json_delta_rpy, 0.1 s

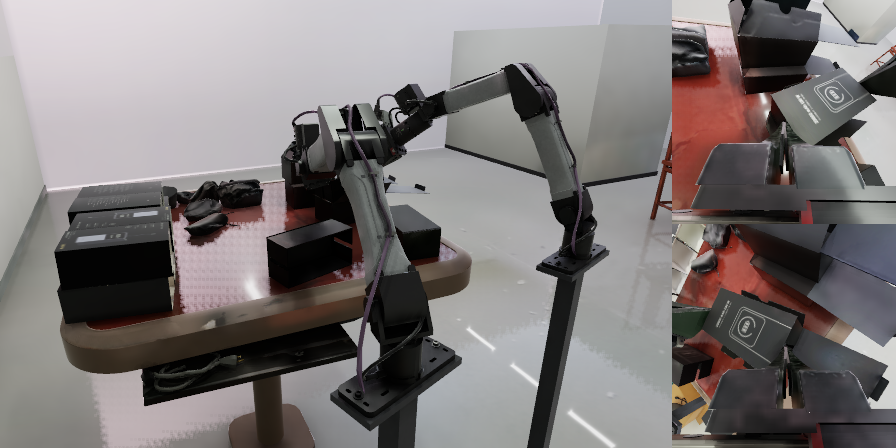R 544 -208 141, 70 39 -60, 27 -92 -28, 0. L 572 -18 125, 69 -68 -26, -62 -73 28, 0. Camera -371 769 469, 70 -62 -36, -67 -74 -1

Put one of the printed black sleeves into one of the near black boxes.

{"right": {"position": {"x": -0.5, "y": -0.4, "z": -2.8}}, "left": {"position": {"x": 0.0, "y": 0.0, "z": -2.4}}}
